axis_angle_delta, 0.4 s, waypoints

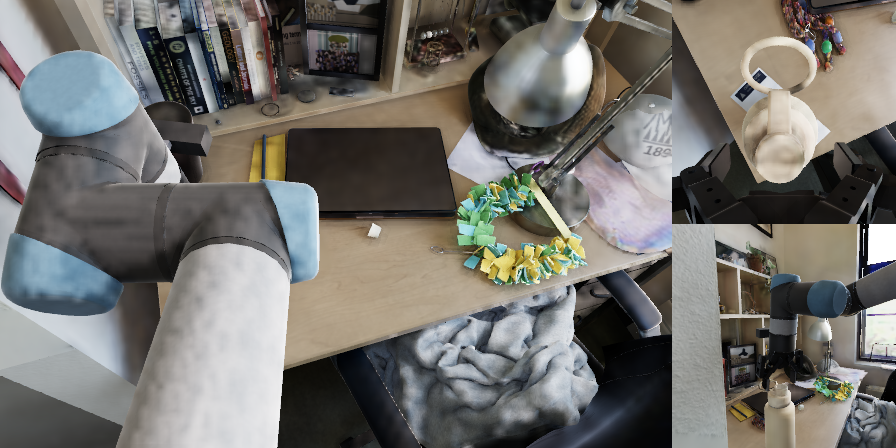R 370 294 263, 13 3 -99, 23 -97 0, 85. Camera 154 1 787, 50 20 -84, 37 -93 0

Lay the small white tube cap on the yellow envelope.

position: 5.8 -4.7 3.3; rotation: 0.11 0.48 -0.87 2.5; gripper: 8.5
